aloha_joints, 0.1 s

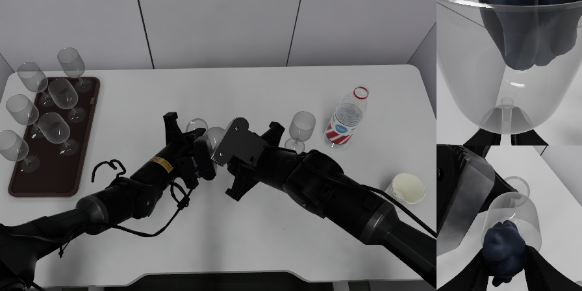R joints 44 85 -66 -9 33 -10, 304 -26 257, 55 43 -72, 79 -56 27, 28. L joints -39 95 -47 -18 -21 76, 379 41 191, 78 -47 -42, -56 -22 -80, 7. Camera -4 1 866, 47 0 -88, 0 -100 0
[-0.674, 1.663, -0.812, -0.308, -0.372, 1.319, 0.07, 0.776, 1.488, -1.146, -0.158, 0.576, -0.180, 0.28]

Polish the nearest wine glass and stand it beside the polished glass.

[-0.673, 1.661, -0.809, -0.317, -0.383, 1.321, 0.00, 0.776, 1.488, -1.146, -0.158, 0.577, -0.180, 0.00]
